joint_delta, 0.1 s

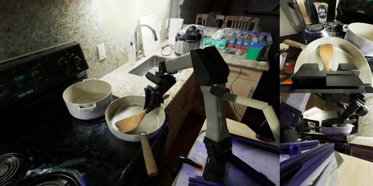R joints -33 114 83 -74 -60 -107, 346 -75 120, 37 80 -48, 91 -42 0, 16. Camera 65 471 629, 42 -72 -55, -86 -51 0

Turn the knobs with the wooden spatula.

R502519487527489505484
